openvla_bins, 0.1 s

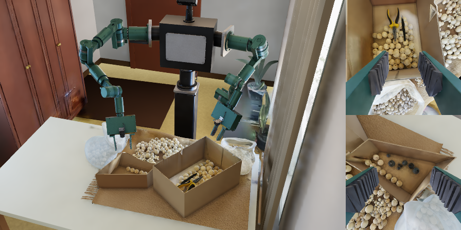R -260 169 1747, 8 99 12, -98 10 -18, 70. L 225 108 1740, -40 87 29, -55 -48 69, 40. Camera 1335, 0 -83 -56

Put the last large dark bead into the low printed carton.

done
